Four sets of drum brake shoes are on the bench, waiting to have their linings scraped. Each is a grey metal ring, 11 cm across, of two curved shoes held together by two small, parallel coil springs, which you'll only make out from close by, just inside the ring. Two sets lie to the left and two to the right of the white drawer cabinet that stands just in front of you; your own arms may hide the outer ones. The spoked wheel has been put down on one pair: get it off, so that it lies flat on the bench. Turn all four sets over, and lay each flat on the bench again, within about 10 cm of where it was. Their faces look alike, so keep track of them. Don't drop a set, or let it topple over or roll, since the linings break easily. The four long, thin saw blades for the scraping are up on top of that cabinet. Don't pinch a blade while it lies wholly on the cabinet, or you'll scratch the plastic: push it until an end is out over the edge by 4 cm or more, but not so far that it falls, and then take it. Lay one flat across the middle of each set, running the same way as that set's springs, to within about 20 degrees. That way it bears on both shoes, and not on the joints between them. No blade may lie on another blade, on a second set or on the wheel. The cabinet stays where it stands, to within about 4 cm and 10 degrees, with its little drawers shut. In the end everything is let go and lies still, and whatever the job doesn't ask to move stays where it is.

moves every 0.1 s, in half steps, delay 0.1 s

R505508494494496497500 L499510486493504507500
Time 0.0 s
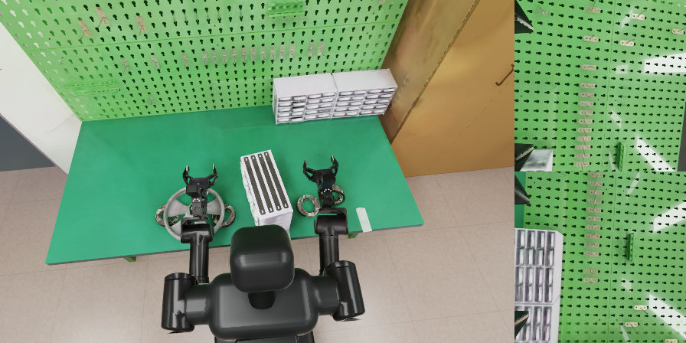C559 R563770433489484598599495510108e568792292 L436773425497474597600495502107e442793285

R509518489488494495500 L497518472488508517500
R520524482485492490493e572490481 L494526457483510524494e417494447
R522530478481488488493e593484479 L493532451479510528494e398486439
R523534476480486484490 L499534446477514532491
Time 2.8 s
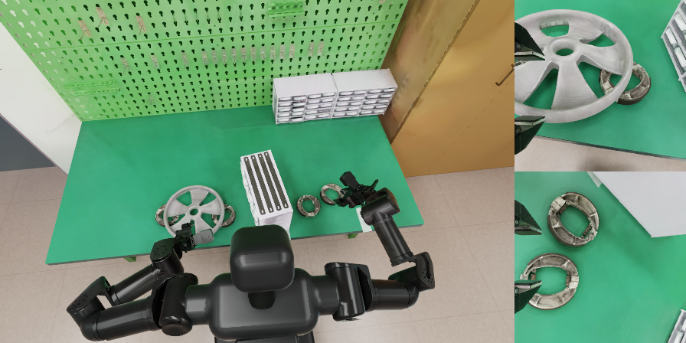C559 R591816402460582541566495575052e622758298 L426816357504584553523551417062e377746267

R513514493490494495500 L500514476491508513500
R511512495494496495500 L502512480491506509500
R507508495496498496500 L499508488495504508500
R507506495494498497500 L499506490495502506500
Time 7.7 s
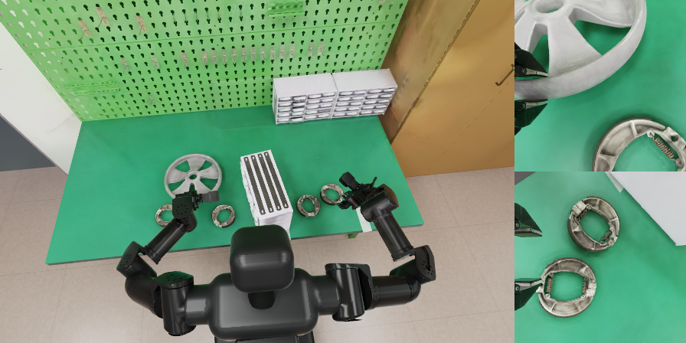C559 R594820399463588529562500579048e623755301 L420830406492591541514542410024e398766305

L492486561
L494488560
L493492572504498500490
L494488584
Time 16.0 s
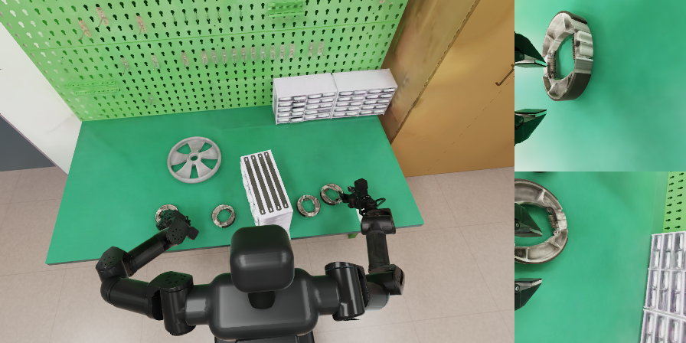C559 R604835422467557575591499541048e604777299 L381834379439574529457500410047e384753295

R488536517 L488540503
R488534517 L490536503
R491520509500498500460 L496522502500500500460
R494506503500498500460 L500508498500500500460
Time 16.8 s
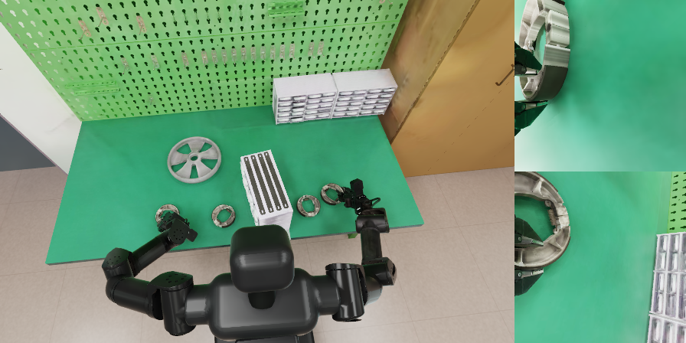C559 R602842425466556575591500541025e600777306 L378842380439574529457500410026e386756296

R500478496493496491490 L504476500497500492490
R500452496487494485490 L504452498496498481490
R506444497484492476490 L510446497497498474490
R507454495483488474490 L521454494497498468490
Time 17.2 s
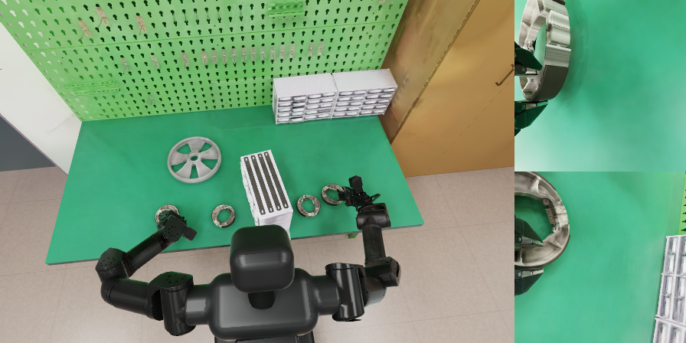C559 R602838424469565569590496543025e603775305 L380838378446580525458500409026e383752294

R507466493481488472490 L529468489497498466490
R507470493481488472490 L529474487497498468490
R505472494481488472490 L530480483495498467490
R509472493481488472490 L530482483495498467490
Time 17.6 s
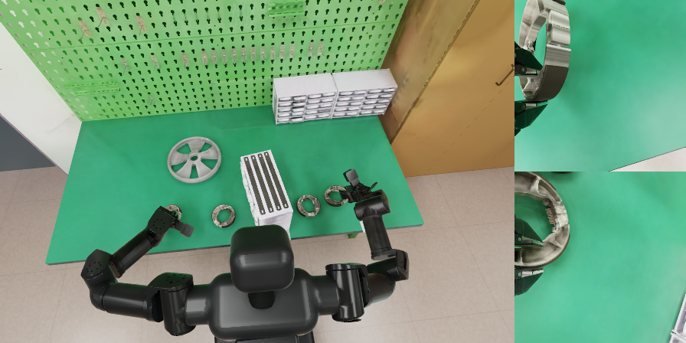C559 R604834420479580555585487552024e609769308 L386833374468592521460507409026e379745290

R507472495481488474490 L530480483495498467490
R509474495481490472490 L530482483493498467490
R507474495481488472490 L528484483495498467490
R507474493479488472490 L526486483495496467490
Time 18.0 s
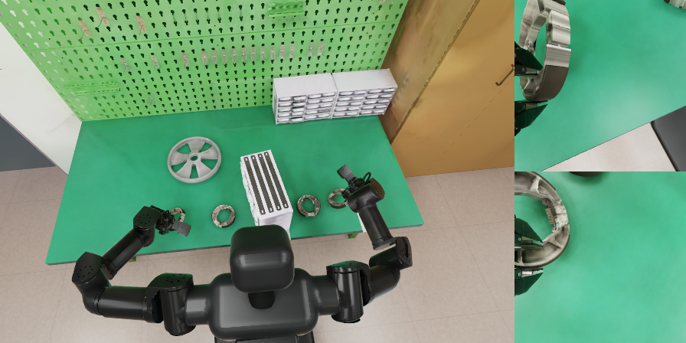C559 R606830417494592538576479562024e610762316 L395831369495599515464512407026e376739286

R511476493479490472490 L526488481493496467490
R509478495481490472490 L526488483495498467490
R513482493481490472490 L526488483495498467490
R513482491479490472490 L526490481493496467490
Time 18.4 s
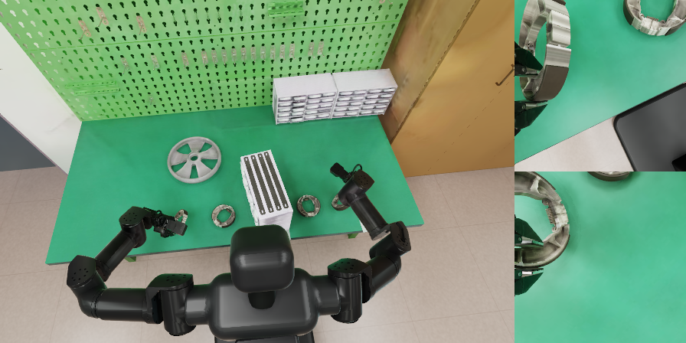C559 R608828414509597525567476570024e609756323 L401829365517598510468515406026e375737284

R513484491479490472490 L526492483493496465490
R509486495479488472490 L526494483493496465490
R509488493479490472490 L526496483493496467490
R509486491479490472490 L530496481493496467490
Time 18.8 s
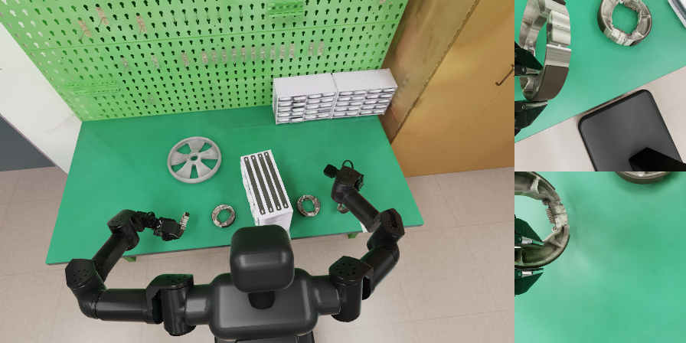C559 R611826411527596510557476579024e606751331 L408828360542591506475517405026e375738284

R509486491479490472490 L530496481493496467490
R511486493479490472490 L530496479493498465490
R511490493481490472490 L526502481493498467490
R509494495482490476490 L522508484495496471490
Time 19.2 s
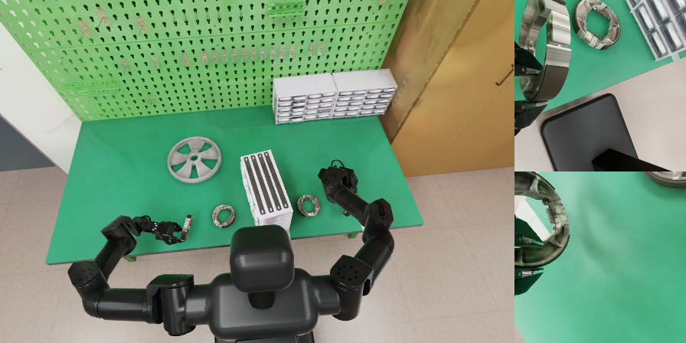C559 R613824408545589497546480586024e600749337 L415827356563578502481518404026e377742284

R504498496487494485490 L515506491496498481490
R502504502495498491490 L504512496497500490490
R502510502497498494490 L502512502501498494490
R500514502496498496490 L500514502501498494490
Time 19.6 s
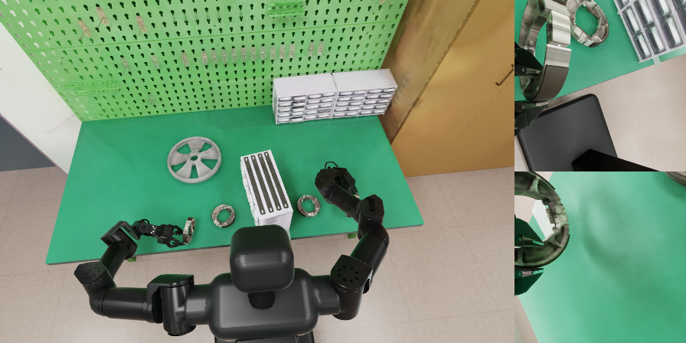C559 R613825407554584492541482590024e596749340 L417829354572570500483518403026e379748286

R500514500498498496490 L502510502
R500514500498498496490 L502512504499498494490
R500514500496500496490 L502510504499498494490
R500508502 L502508504
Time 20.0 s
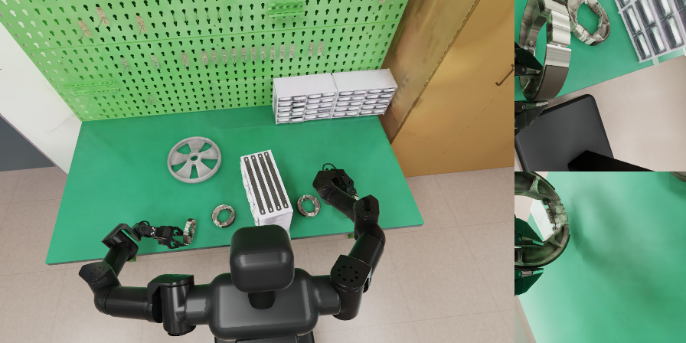C559 R614828407557582491539483591024e593750341 L417832354574567500485517403026e381751287

hold
hold
L500496502
L500496502
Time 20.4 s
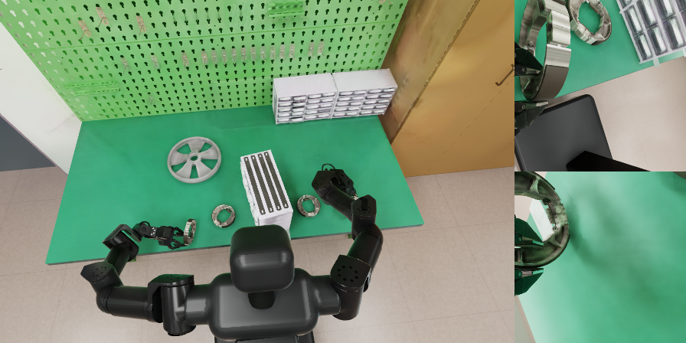C559 R614829407558581490539484591024e591751342 L417833354575567500485517403026e382752288

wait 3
R500504500 L500502502
R500506500 L500506502
R498508500 L502508500
R498508500 L502508500
R498508500 L500508500
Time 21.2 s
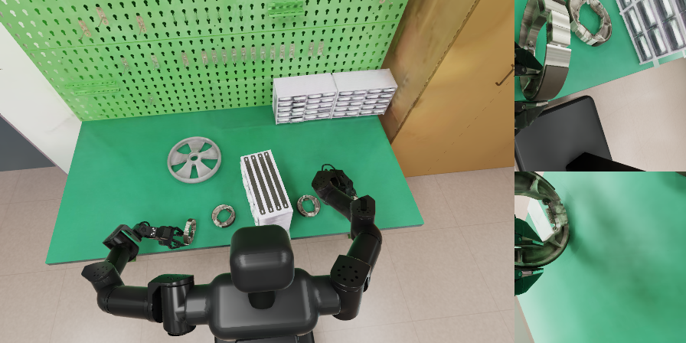C559 R614830408558581490539483590024e590752342 L417834354575566501486518403026e382753288

R500508498 L500510498
R500508498 L500510498
R500500500 L500500500
L500500500
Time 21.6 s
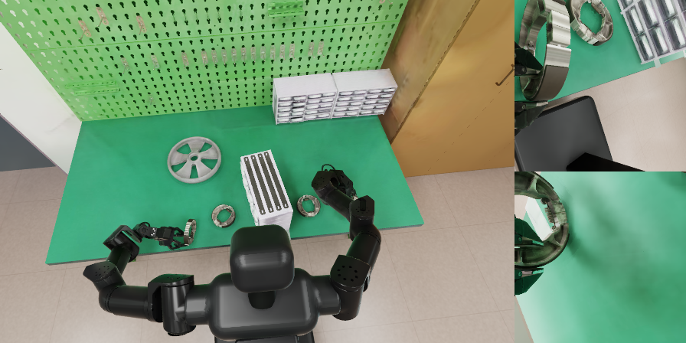C559 R614830408558581490539483590024e590752342 L417835354575566501486518403026e383754289

hold
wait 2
L500504500
L500506500
L500508498
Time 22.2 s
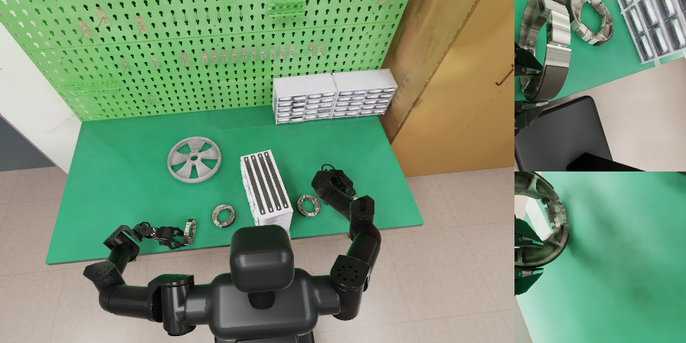C559 R614831408558581490539483590024e590752342 L417835354575566501486518403026e383754289

L500510498
L500500500
L500500500500500500490
hold
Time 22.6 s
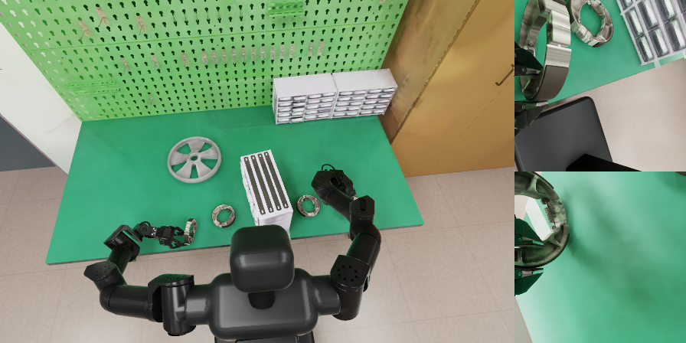C559 R614831408558581490539483591024e590752342 L417835355575566501486518403026e383755289

hold
hold
hold
R502500500502500500522 L500502500500500500521
R502500500502500500522 L500500500500500500521
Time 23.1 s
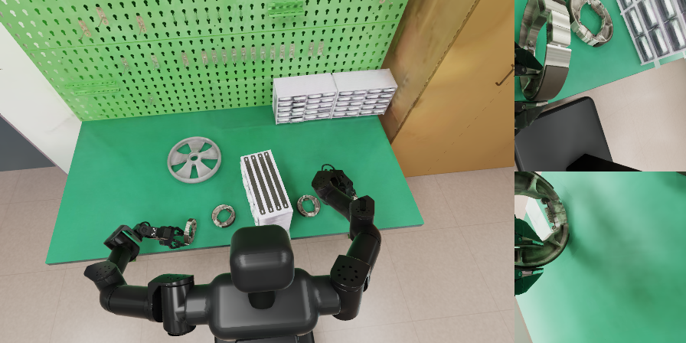C559 R614830408558581490539483591025e590752342 L417835355575566501486518403027e383755289

R500500500500500500519 L500500498500500500518
R498502500500500500506 L500500498500500500506
hold
hold
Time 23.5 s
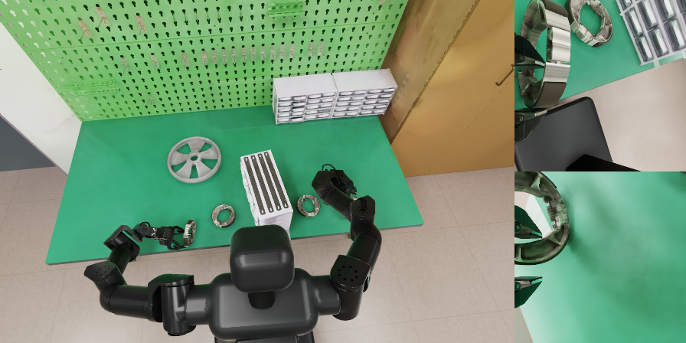C559 R614830408558581490539483590045e590752342 L418835355575566502486519403045e383755289

hold
hold
R477488508502500502500 L476492502502498504500
R456478516503498506500 L449482505503498508500
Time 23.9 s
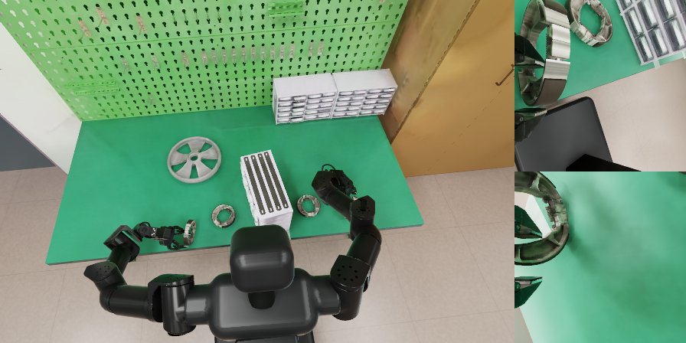C559 R613830408557581490540483590045e591751342 L417835355575566502486519403045e382753289

R450462521508494517500 L445466506506494519500
R458452516512494525500 L457456510510490525500
R485446509513496531500 L480444502511490529500
R496446504515494534500 L496446496511490531500
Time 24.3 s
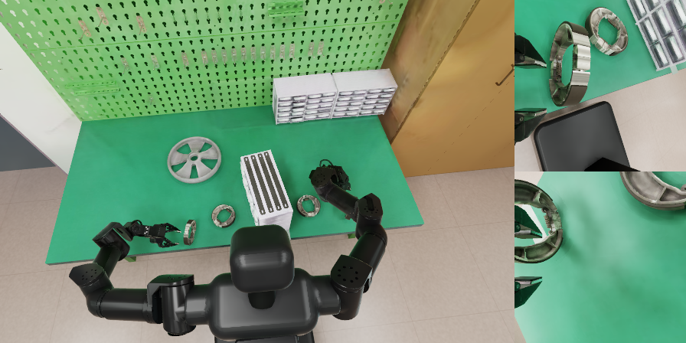C559 R604823411546589497539483591045e596748340 L407828357564576510489522403045e377743283

R504450496515494534500 L509446493511492531500
R505456490515494534500 L515452493511490531500
R513468475515494534500 L527466493513490531500
R520480460515494534500 L537478490513492531500
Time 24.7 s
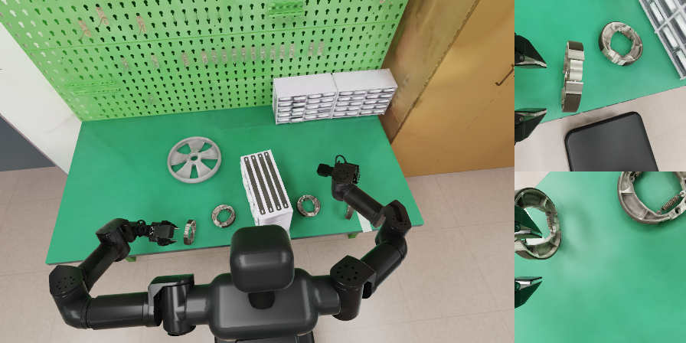C559 R604814410523597509538483591045e612742329 L407819357542588522493528404045e372724274

R528492445515494532500 L548490487511492531500
R531496437513494531500 L554496487511490531500
R533500433513494531500 L560496488511490531500
R537500433513496531500 L562496488511490529500
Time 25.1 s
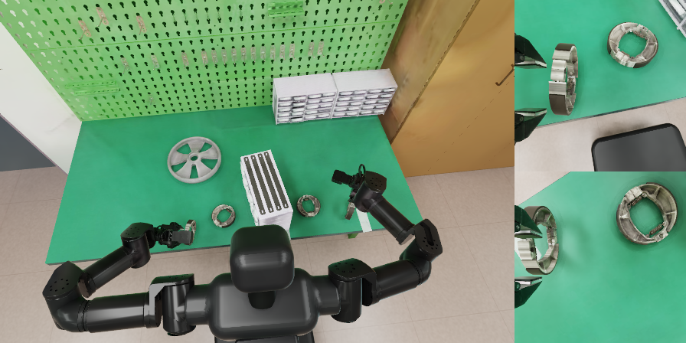C559 R607812400497598521538482591045e626736311 L413817355515593533493534406045e372720272

R539500430511496529500 L563498488511490527500
R541502430511494529500 L564502484509490527500
R538514438511494529500 L560516482508490525500
R538528444509496527500 L552528483509488529500e557642550
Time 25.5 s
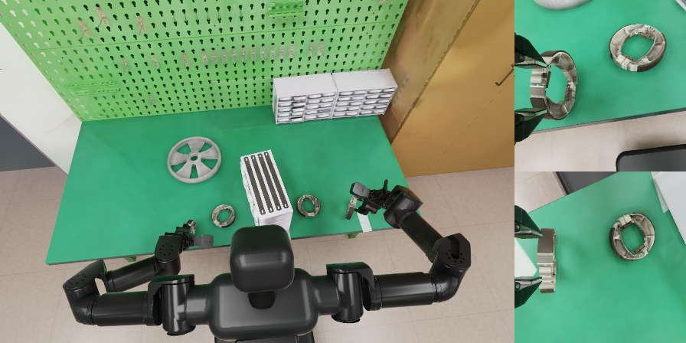C559 R611811389471591531538481591045e634722296 L422815355491590542491541409045e375738278

R526548460509496529500 L536548486511486533500e569636553
R521558476509496529500 L529560489512486535500e578630546
R510546485504498519500 L525552488508490525500e561596528
R505540490503500512500 L519552490506492523500e557578512
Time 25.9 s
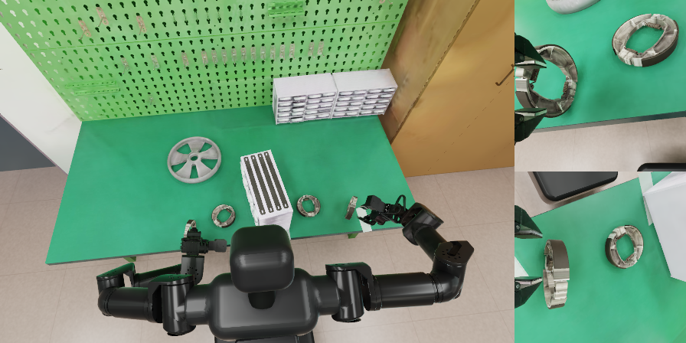C559 R615819383452580536538481591045e634723295 L426821354470583547490546412045e384758284

R500532500507498515500 L507548493504492519500
R501538494504498517500 L498538496505494515500
R502530496503498512500 L498530498503494512500
R502522496503498508500 L500522496501496508500e527534471
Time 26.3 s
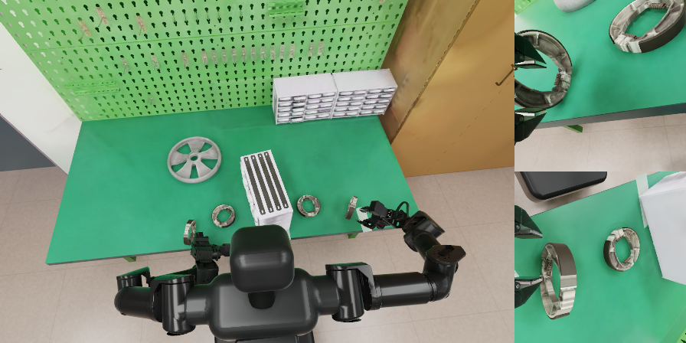C559 R615825383443573539538482591045e632733297 L427828353458577548488548413045e393770285

R500516500503500508500 L500516500501498506500e524532462
R502516500501500508500 L497518494501494506500
R500516500503498506500 L498518496501496508500
R500514502503500506500 L500518498501496508500
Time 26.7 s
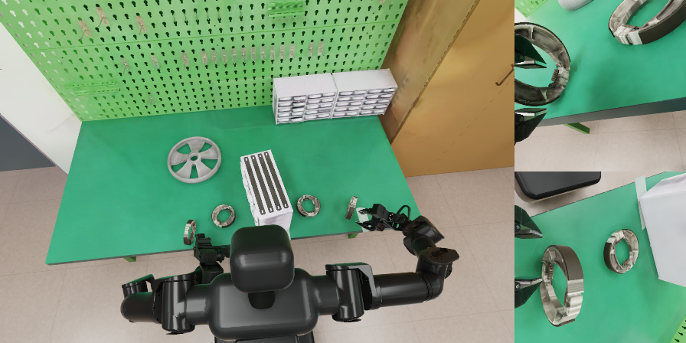C559 R615829383439568540538482591045e630741298 L427832353452573549487549414045e398776280

R500514500503500508500 L498516500501496508500e527526469
R502508500 L500512500e522522462
R502504500 L499508492
hold
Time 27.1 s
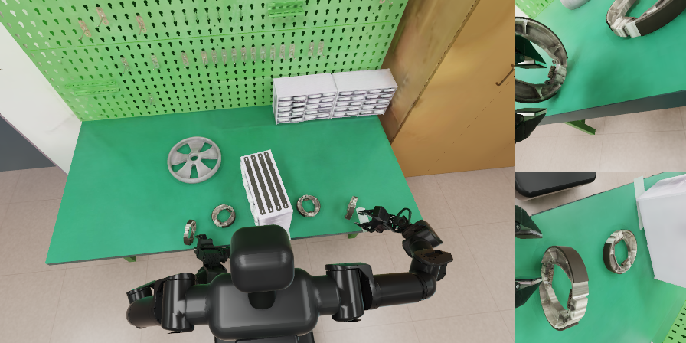C559 R615831383436566540539482590045e628745299 L427834353449571549487550414045e402779277

hold
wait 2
R488508503 L486508501
R475516506 L470514499
R467518511 L464514502
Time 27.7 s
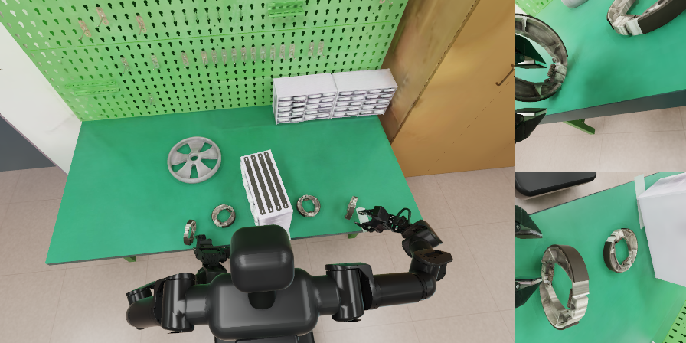C559 R614832383437566541539482590045e628746299 L425835353449571549487550414045e401779276

R466512515 L467514507e489492485
R468510515 L469512511e494496483
R470508515 L469514507
R481504510500498500460 L481508504500500500460
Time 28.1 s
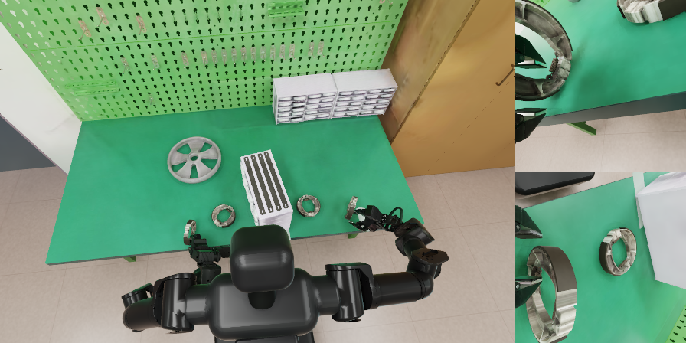C559 R608835385436566541539482590045e627747300 L419837355449571549487550414045e399777274

R491500505500498500460 L492502499500500500460
R498500502500500500467 L498500498500500500466
R498500502500500500476 L498500500500500500474
R500500502500500500476 L498500500500500500474
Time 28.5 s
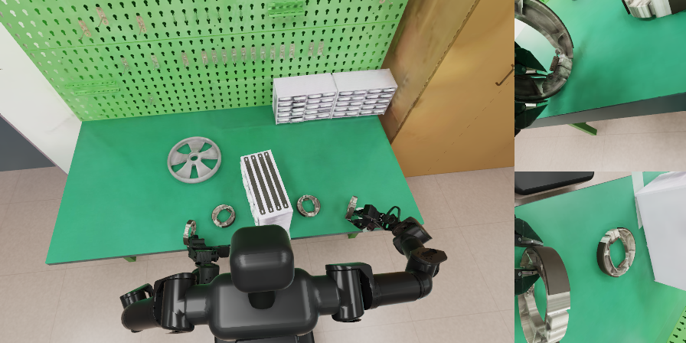C559 R607835386436566540538482591024e627747300 L418838355449571549487550414027e398776274

R500500500500500500476 L498500500500500500474
R500474502499496490490 L500476500501498490490
R500448502500494480490 L500450500500496482490
R499450514501490472490 L495452514503496472490
R494472521499486466490 L490470523503494466490
R485482531501486466490 L483478528505494466490
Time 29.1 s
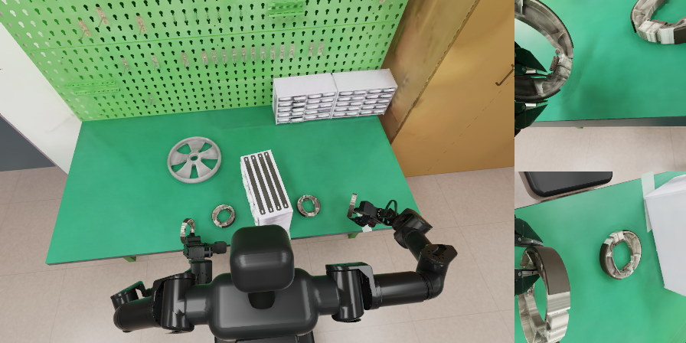C559 R607830387446577535530478593024e631738299 L417833355460579546498550413027e392771273

R488484537501488466490 L481486528505494466490
R486490537501488468490 L479488528503494466490e477470472
R482490536501486468490 L479488528503492466490e483476468
R480492536499486468490 L475488528505490468490
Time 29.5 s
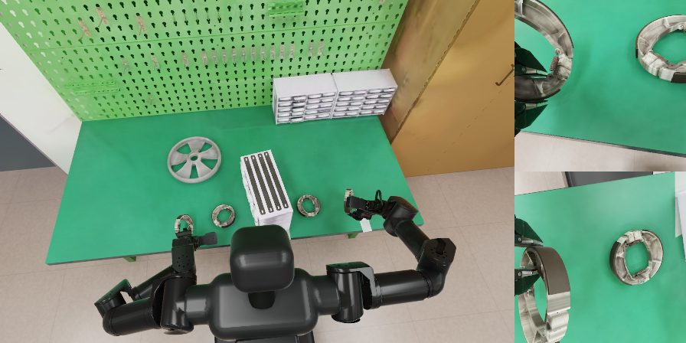C559 R606830392466589530515474595024e630736301 L415832360480587546515549414027e387764270

R480492538499488468490 L475488530505492468490
R480494536501488468490 L473492529503492468490
R481498532501486468490 L469494529503492468490
R483502530499486468490 L473498527503492466490
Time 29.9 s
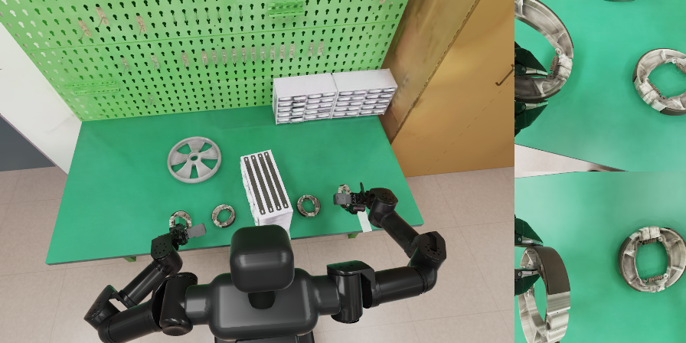C559 R604829399487596527499473596024e628740307 L412832365501589546531544415027e385761264

R481504532497486468490 L471498525503490466490
R481504532499488468490 L471500525503490466490
R485506533499488466490 L473502527501492468490
R487508529497488466490 L473504527501492468490
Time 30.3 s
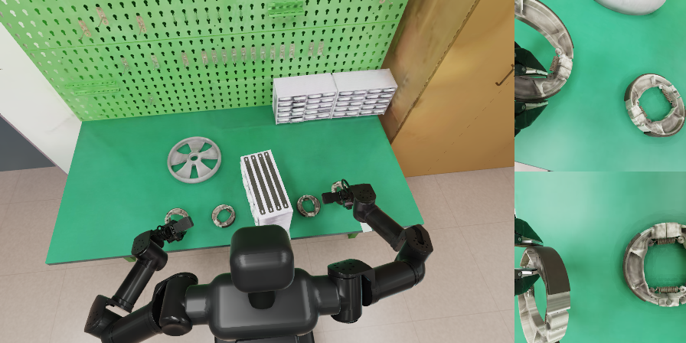C559 R602830405510596525484477596024e622746314 L409832369521585547545534418027e387763261

R485508531497488466490 L475502530503492466490
R489508531499488466490 L475504528504490464490
R489510531499488466490 L475504530503490466490
R489510529497488466490 L477502530503492466490
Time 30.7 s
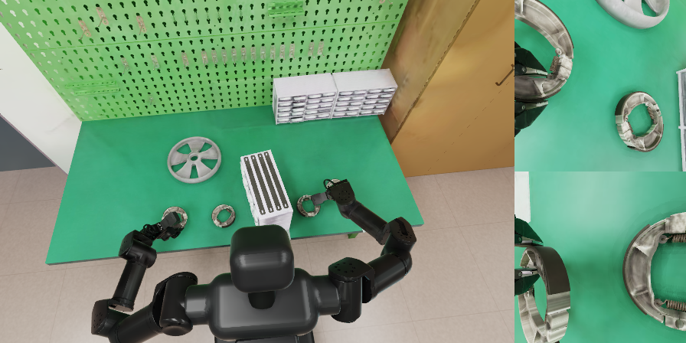C559 R600832410532591526470484594024e614751322 L406834374540577549556522420027e390767264

R489510529497488466490 L479502530502492464490
R491512529497488466490 L479508528501492466490
R491514525497488468490 L483510526503492470490
R494508516498492480490 L490506519502494480490
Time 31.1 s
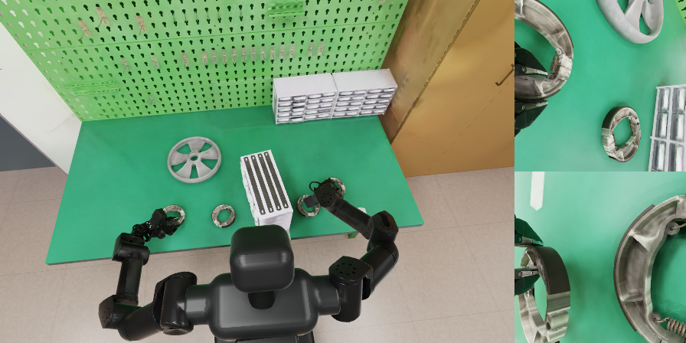C559 R598835417553580528458496591024e604755330 L402836378557564552564506424027e394772270

R499510506499496490490 L495508512501498490490
R504512504501498492490 L499508508503500494490
R500516502501498494490 L499510506503498494490
R500516500500498496490 L502510504501498494490
